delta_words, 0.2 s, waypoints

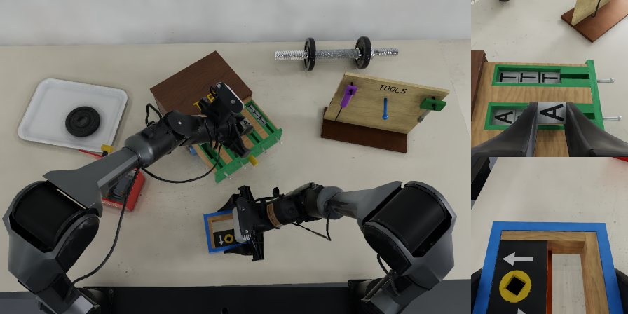R -15 814 154, -74 66 -13, -18 0 98, 88. L 22 721 381, 62 67 42, 59 -4 -81, 22. Camera 865, 0 92 38, 100 -1 0

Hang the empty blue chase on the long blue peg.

R right 29 up 9 away 18 tipaway 6 cw 1 tipleft 1 close 12 L right 2 down 2 away 3 tipnear 1 ccw 1 tipleft 3 close 10
